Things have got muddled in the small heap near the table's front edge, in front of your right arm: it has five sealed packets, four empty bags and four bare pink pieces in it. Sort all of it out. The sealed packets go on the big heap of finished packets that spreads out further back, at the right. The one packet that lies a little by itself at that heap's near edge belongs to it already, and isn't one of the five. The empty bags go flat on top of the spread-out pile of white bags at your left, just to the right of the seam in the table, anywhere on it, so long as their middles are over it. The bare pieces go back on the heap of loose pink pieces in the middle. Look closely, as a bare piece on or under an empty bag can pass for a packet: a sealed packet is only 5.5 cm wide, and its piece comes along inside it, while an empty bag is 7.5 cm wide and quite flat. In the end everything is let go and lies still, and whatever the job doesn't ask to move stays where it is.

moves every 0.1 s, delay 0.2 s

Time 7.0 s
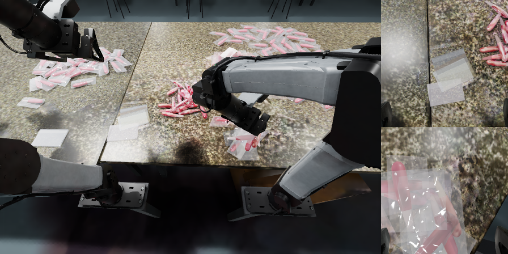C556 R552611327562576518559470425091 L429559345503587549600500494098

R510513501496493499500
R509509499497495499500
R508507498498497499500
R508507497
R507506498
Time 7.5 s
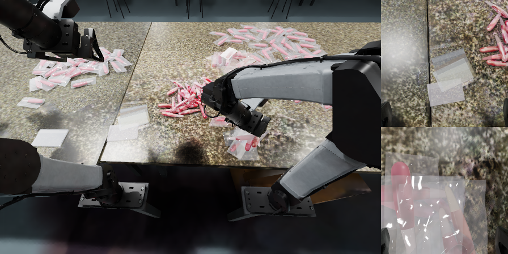C556 R555617329560577520564468430091 L429559345503587549600500494098

R506505499499499500500
R506504498
R506503497
R505502496
R505502496
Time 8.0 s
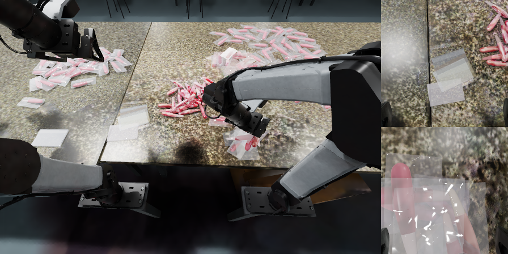C556 R555619330560577521565469430091 L429559345503587549600500494098

R505502496
R505502496
R504502496
R503501497
R502501497
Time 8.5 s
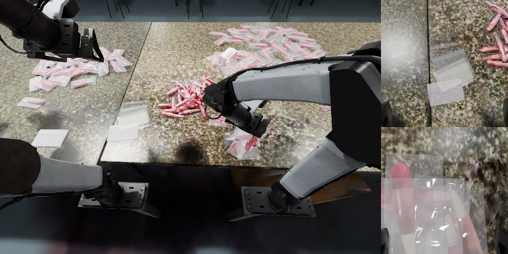C556 R556619330560577521565468431091 L429559345503587549600500494098

R501501498
hold
hold
R500501499500500500495
R500501499500500500495
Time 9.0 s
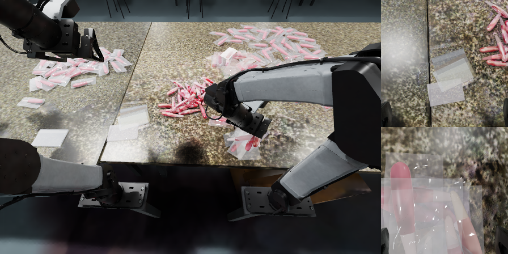C556 R556619329560577521565468431091 L429559345503587549600500494098

R500500499500500500494
R500500499500500500494
R500500499500500501494
R500500500500500501494
R499500500500500501494
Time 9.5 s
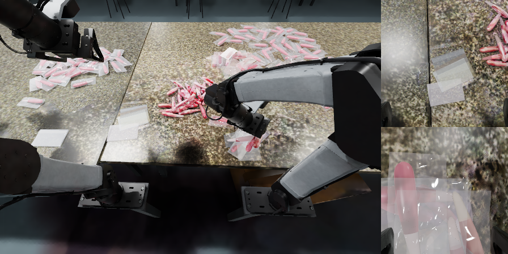C556 R556619329560577521565468431082 L429559345503587549600500494098

R499500500500500500494
R499500500500500500494
R499500500500500500494
R499500500500500500495
R499500501500500500495
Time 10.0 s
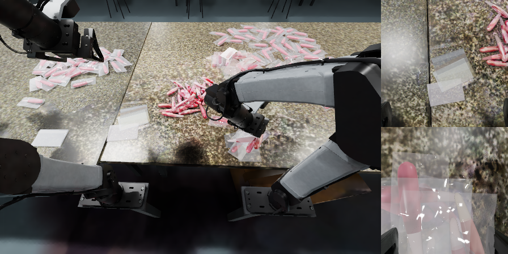C556 R556619329560577521565468431075 L429559345503587549600500494098

R495484506503500502507
R491469512505500504500
R492459511505500504500
R495457510504500503500
R499467505502500501500
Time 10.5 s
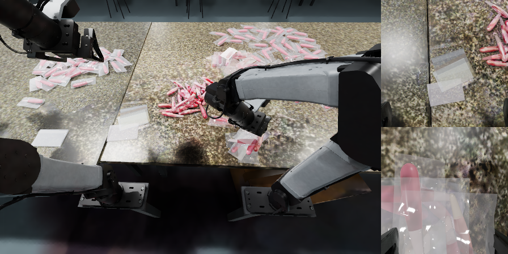C556 R556613329560578520565468431075 L429559345503587549600500494098

R499477504502500500500
R498485505
R497489507504500502500
R496490508504500502500
R496490507504500502500
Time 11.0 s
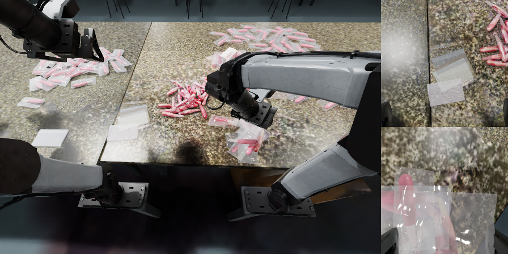C556 R557607328561577518564464432075 L429559345503587549600500494098

R496491507504500502500
R497491507504500502500
R498493506504500501500
R499495504
R500497502
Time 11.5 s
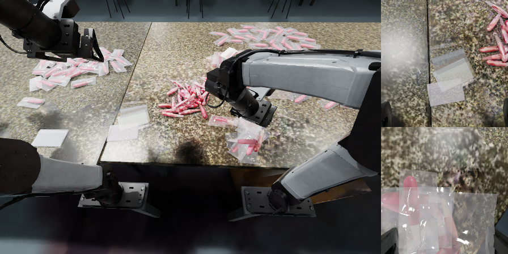C556 R556605329560578519565467431075 L429559345503587549600500494098

R500498502
R501499501
hold
hold
hold
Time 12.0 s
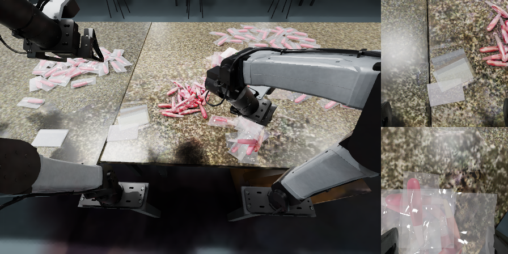C556 R556605330560578520565468431075 L429559345503587549600500494098

hold
hold
R477502501500492501500 L496500500500498500500
R455503503500484502500 L491500499500496500500
R437506506500475503500 L482500497500493500500
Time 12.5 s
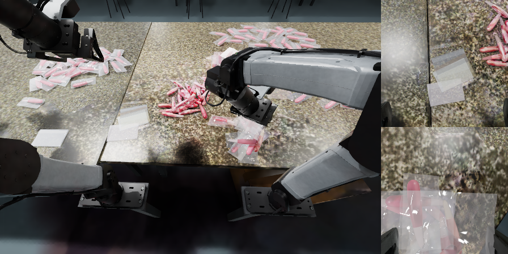C556 R555604330560577522566468432075 L429559345503587549600500494098

R432511508499471504500 L473500496500489500500
R432514509497465503500 L465500493500486500500
R433514511496460503500 L462500491500484500500
R434514512494455501500 L461500488500483500500
R435516511492452499500 L461500487500483500500
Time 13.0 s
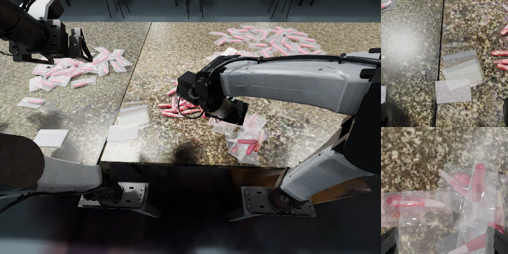C556 R530605334541579545588480457075 L420559343496587549600500508098

R435518510490449497500 L464500486500484500500
R432521509489447496500 L468500485500485500500
R426522509490445496500 L476500488500489500500
R418519510490443498500 L482500491500492500500
R410515510491442499500 L490500495500495500500
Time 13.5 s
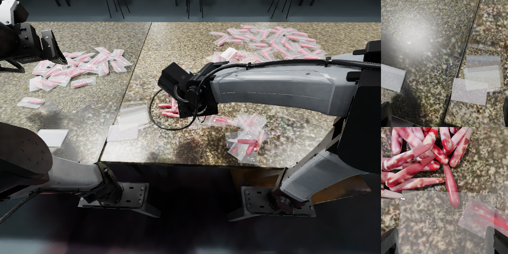C556 R503607343504581559599488510075 L405559338486587547596500530098

R403514509492440501500 L495500497
R398514507493441503500 L497500498
R396515503494442503500 L497500498
R402524496493449502500 L497500498
R410532489493456500500 L497500498
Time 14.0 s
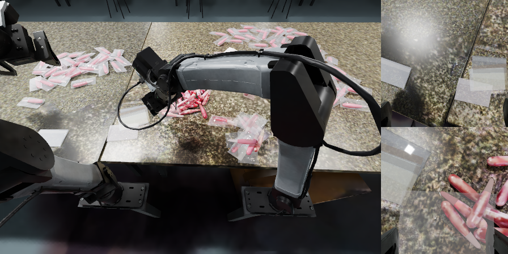C556 R462609352464584541567493574075 L402559337483587547594500534098

R430544487492471498500 L498500499
R444551485492482498500
R462548488493490499500
R474542493495494500500
R484531494496495500500
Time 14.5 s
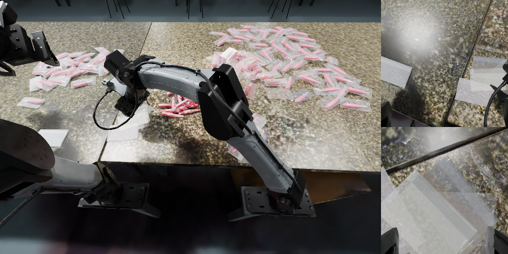C556 R436622353456587523541497591075 L402559336483587547594500535098

R488523493496496500500
R491518492496496500520
R492517491496496500520
R493518490496496500511
R494519489496496499500
